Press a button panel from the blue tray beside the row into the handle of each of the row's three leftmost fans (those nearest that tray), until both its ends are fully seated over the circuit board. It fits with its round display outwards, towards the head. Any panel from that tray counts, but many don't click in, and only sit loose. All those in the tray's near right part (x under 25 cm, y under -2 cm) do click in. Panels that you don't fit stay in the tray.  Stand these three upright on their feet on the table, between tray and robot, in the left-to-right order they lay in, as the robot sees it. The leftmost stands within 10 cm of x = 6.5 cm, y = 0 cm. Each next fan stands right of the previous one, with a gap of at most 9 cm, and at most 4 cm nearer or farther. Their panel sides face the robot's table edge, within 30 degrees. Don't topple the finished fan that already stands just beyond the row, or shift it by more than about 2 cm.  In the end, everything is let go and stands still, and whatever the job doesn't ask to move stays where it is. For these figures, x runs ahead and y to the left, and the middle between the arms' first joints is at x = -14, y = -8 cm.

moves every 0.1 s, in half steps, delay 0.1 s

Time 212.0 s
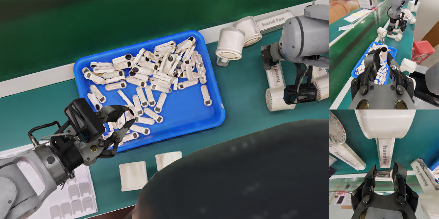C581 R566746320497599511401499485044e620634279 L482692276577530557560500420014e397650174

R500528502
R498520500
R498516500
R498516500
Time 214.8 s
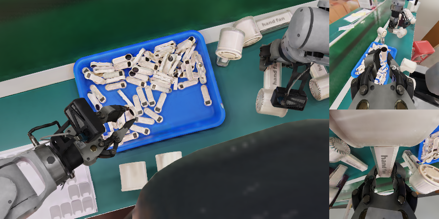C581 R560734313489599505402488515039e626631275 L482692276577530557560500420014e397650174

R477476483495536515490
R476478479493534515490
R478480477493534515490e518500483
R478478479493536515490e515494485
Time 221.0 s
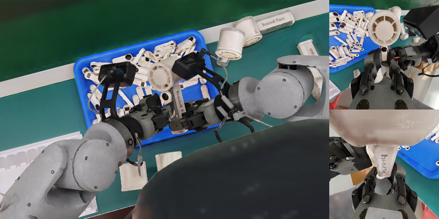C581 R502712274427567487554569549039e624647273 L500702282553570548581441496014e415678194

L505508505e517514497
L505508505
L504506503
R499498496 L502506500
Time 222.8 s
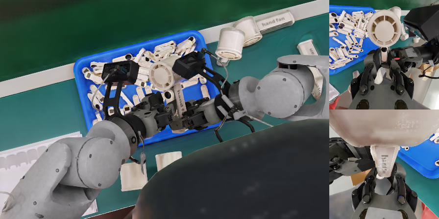C581 R503712275427567487554569549039e624647273 L501703283553569549581441495016e418680194

hold
L481480486
R502502502 L465460472
R504504509 L468462475
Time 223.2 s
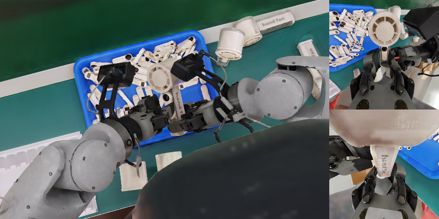C581 R502712273426566486553569549039e624647273 L498700280554570548581441496020e416679192

R511514504509498504490 L458474475e484486460
R516520499518494510490 L443480472e479480443
R519526490518492510490 L440484473
R517524487516492510490 L440488475
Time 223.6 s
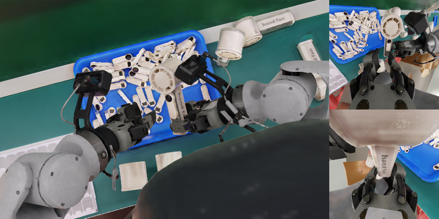C581 R503713274423563489547567558039e626647271 L489694275554569548580441495021e411674184

R517524487518492510490 L434490474
R519524488518490510490 L430492475
R514518491509494504490 L454496484
R518522494515494507490 L483500492
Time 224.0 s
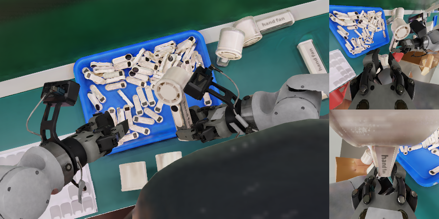C581 R506717272419559492537562569039e629648268 L477692271554569548581441496021e407667174

R520528490527488516490 L501500496
R528538483527486516490 L503500496
R528538483527486516490
R528538483529488516490
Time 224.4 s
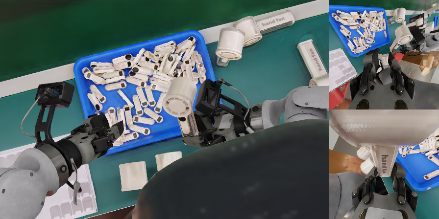C581 R509720270413549494523550584039e631649265 L475692271553570548581441496021e406666172

R528538483528488514490
R528538481528486514490
R528536485529486516490e504522482
R526538481527484516490e501526484
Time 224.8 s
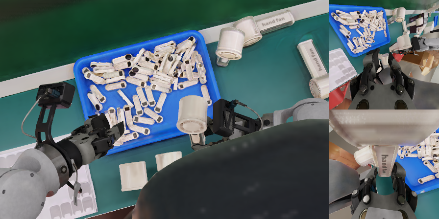C581 R513726267408539495508531595039e632651262 L476692270553570548581441496021e406666172

R526536483527486516490
R524536483529486516490
R524536483529486516490
R515544479522488513490
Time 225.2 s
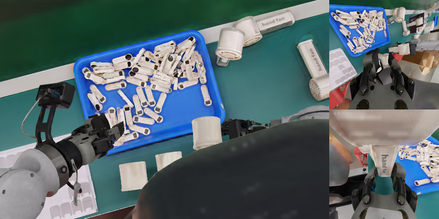C581 R518732264404527492494508599039e631656261 L476692270553570548581441496021e406666172

R507552477514492509490
R502534482507494504490
R497530483
R493528486
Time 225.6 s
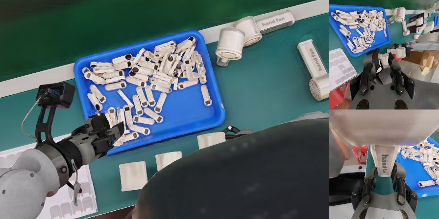C581 R519739261403523489488498599039e628661261 L476692270553570548581441496021e406666172

R494530482
R497526485
R499522487
R498514489
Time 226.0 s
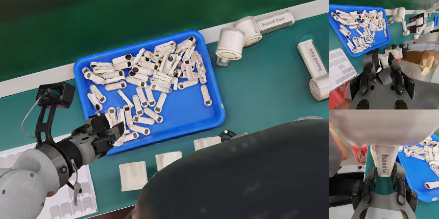C581 R517744259403523489488498599039e625664262 L476692270553570548581441496021e406666172

R500512492
R501516496
R503514496
R503512495e500510490
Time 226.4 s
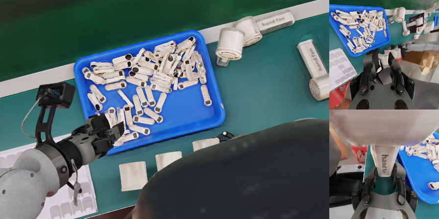C581 R517746259403523489488498599039e624666262 L476692270553570548581441496021e406666172

R503514495
R503512496498502500514
R500506498
R500502498
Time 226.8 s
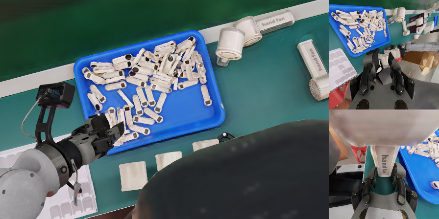C581 R517748258403523489488498599044e623668261 L476692270553570548581441496021e406666172

R502502498500500500492
R502502498500500500490
R502504498500500500493
R502504498
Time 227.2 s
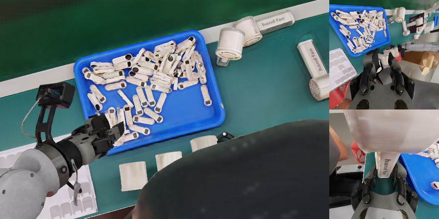C581 R517748258403523489488498599043e623668261 L476692270553570548581441496021e406666172

R502502498
hold
R502502500500500500516
R502502500500500500516
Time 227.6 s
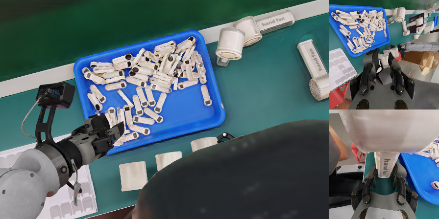C581 R517748258403523489488498599045e623668261 L476692270553570548581441496021e406666172

R500500498500500500510
hold
hold
hold
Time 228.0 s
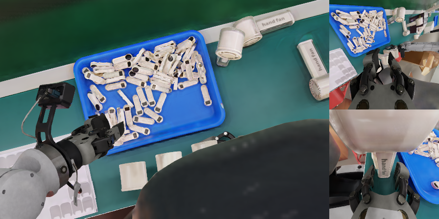C581 R517748258403523489488498599057e624668260 L476692270553570548581441496021e406666172

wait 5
R530490504
R558480508
R570478515
R544486513
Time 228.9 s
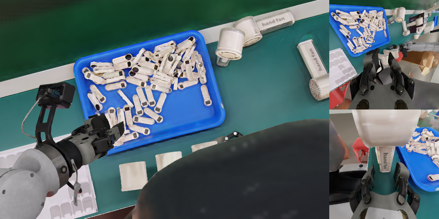C581 R524745258403522489488499599057e627664259 L476692270553570548581441496021e406666172

R541472511
R547452510
R554444513
R552442515
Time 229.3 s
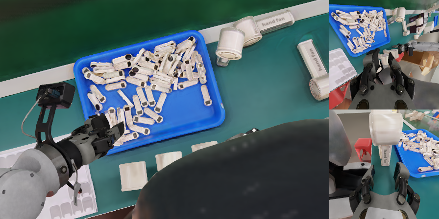C581 R534739259403523488488499599057e634657256 L476692270553570548581441496021e406666172

R530464510
R511488508
R500496502
R500496502
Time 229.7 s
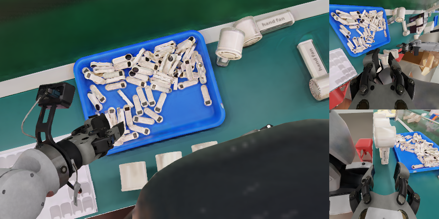C581 R539733260403523489488499599057e639650253 L476692270553570548581441496021e406666172

R499498504
hold
hold
hold
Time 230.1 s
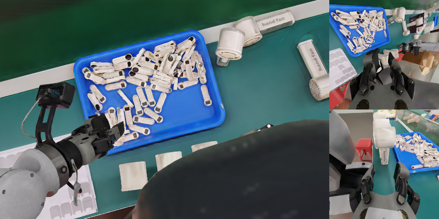C581 R539733261403523489488498599057e639650253 L476692270553570548581441496021e406666172

hold
hold
hold
hold
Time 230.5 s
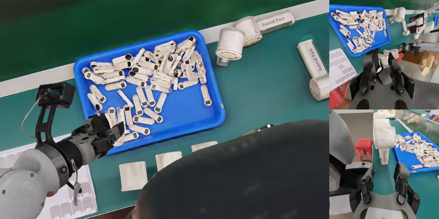C581 R539733261403523489488498599057e639650254 L476692270553570548581441496021e406666172

hold
hold
hold
hold
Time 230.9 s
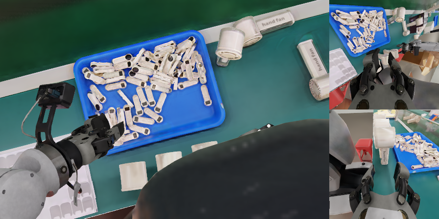C581 R539733261403523489488498599057e639650254 L476692270553570548581441496021e406666172

done
